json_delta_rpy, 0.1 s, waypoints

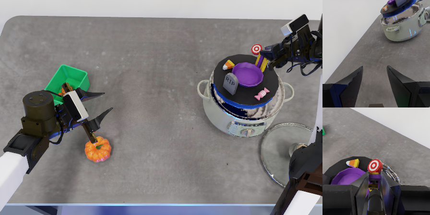R 486 -319 274, 56 50 -66, 63 -78 -6, 19. L 350 124 226, 61 -71 -36, -78 -45 -44, 42. Camera -39 -15 904, 48 -2 -88, -1 -100 1

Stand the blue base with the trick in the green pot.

{"right": {"position": {"x": 5.9, "y": -18.0, "z": 0.0}, "rotation": {"roll": 1.6, "pitch": -0.4, "yaw": -1.7}, "grip": 0.00}, "left": {"position": {"x": -0.3, "y": 0.6, "z": 0.3}, "rotation": {"roll": 0.2, "pitch": -0.5, "yaw": 0.1}, "grip": 0.49}}
